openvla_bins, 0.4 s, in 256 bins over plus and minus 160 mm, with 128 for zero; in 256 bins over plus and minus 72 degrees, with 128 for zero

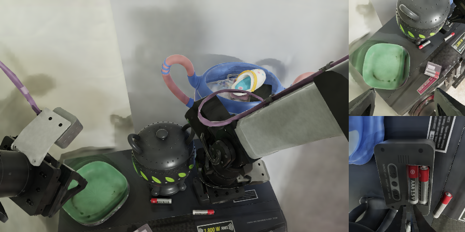R 74 140 678, -10 45 89, 23 88 -42, 4. L -166 89 505, 39 17 90, 81 40 -43, 58. Camera 652, -3 -67 -74

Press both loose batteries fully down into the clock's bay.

129 132 131 128 128 128 9 128 128 128 128 128 128 164
